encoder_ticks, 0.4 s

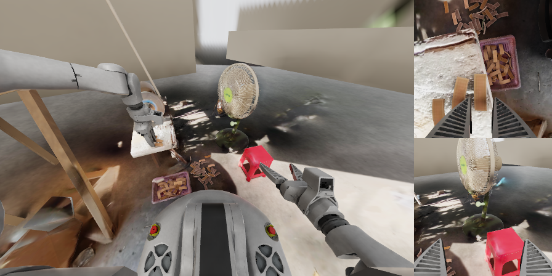R joints -126 6 12 -166 8 -22 7, 341 -275 554, 93 -2 -38, -3 -100 -1, 119. L joints -67 60 130 -104 -25 43 -60, 529 336 509, 10 4 -99, -99 -12 -10, 33. Base. Camera 46 25 979, 74 0 -67, 0 -100 0
619,2111,2179,162,2138,1795,2131,119,1284,2726,3524,864,1760,2537,1362,33,0,0,2048

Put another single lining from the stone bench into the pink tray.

619,2111,2179,162,2138,1795,2131,119,1303,2721,3522,873,1758,2532,1377,35,0,0,2048
